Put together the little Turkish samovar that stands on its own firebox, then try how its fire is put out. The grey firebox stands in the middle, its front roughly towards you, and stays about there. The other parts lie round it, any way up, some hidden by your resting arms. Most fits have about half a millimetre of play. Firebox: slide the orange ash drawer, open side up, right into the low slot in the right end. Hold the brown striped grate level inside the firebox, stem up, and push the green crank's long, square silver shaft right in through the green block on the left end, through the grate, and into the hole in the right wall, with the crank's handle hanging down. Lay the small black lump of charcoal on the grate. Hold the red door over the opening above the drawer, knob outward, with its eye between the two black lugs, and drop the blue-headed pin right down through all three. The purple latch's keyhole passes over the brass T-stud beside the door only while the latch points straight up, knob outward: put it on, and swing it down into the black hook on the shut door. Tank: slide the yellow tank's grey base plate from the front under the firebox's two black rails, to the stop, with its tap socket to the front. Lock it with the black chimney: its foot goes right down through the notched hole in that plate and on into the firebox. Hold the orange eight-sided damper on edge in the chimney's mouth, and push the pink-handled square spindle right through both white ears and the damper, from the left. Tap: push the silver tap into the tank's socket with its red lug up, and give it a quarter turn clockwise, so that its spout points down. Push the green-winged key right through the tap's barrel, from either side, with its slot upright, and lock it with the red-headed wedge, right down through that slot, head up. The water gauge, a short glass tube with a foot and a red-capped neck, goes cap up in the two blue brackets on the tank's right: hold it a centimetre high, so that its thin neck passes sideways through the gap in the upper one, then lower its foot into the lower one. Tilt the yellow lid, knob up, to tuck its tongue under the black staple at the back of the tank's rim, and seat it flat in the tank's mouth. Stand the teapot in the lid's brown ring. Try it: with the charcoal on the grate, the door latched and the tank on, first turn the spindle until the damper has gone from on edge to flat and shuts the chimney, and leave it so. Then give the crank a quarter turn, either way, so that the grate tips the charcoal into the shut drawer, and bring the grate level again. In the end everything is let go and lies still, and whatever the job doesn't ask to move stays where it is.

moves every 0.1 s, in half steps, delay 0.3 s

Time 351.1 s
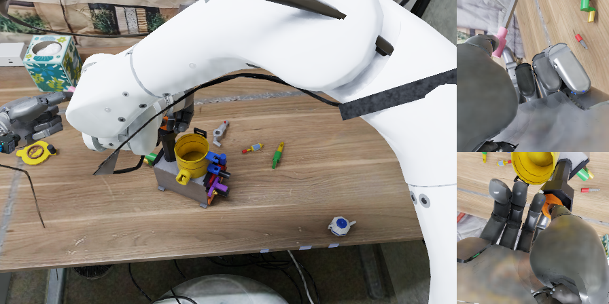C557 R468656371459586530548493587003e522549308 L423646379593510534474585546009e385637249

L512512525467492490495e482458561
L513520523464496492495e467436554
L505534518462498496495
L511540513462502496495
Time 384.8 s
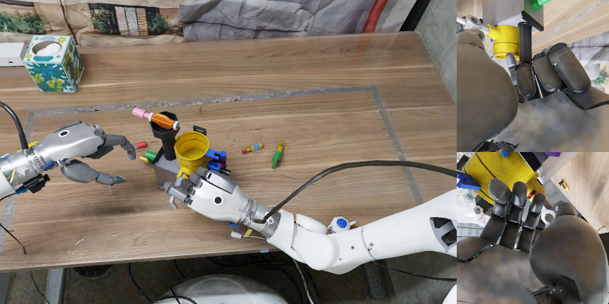C557 R473687345416551517452415521024e591625299 L447670350551586508537470588039e383635248

R498500496
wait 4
R498500498500500500530
R500500498500500500530
R500500498500500500521
hold
hold
hold
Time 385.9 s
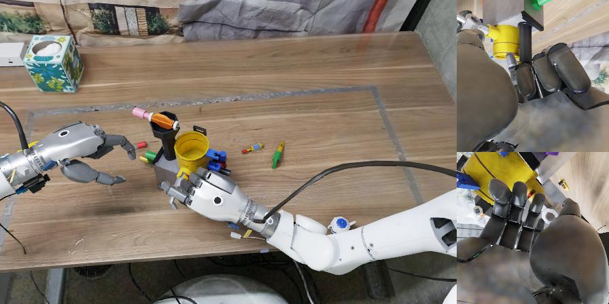C557 R473687344416551517452415521045e592625299 L447670350551586508537470588039e383635248

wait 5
R517490491 L502498498486496495509
R533478482 L506496496471492488509
R541466489498502498500 L508502495463492488505
R538460500498502494500 L511506491463492490500
R523448523493502488500e549444485 L508506493469494490500
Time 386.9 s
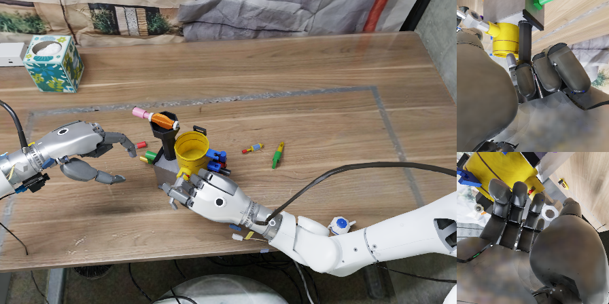C557 R476685342416551516452415521047e595623298 L448668350555584502533476591047e382634248

R509440545487504481500e545432493 L508504493473494490500
R502428556489506483500 L506508494474494492500
R504424556491504483500 L506506494474494492500
R511430555487504481500 L508508493473494490500
